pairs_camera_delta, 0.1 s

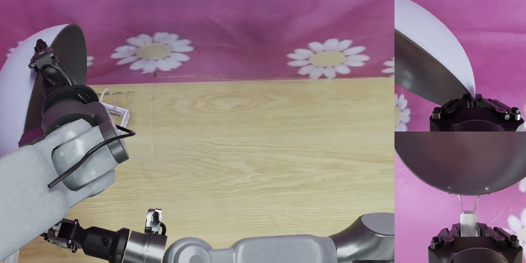R -305 150 950, -97 -25 -2, -11 34 93, 31. L -256 -144 930, -40 -61 69, -30 -62 -72, 6. Camera 1334, 0 -32 -95

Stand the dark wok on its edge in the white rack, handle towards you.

R: position x=+2 y=-6 z=+11 rotation rx=+0.3 ry=-0.7 rz=+0.9 grip=-31 | L: position x=+0 y=-8 z=+5 rotation rx=+1.9 ry=-0.7 rz=+0.2 grip=-6
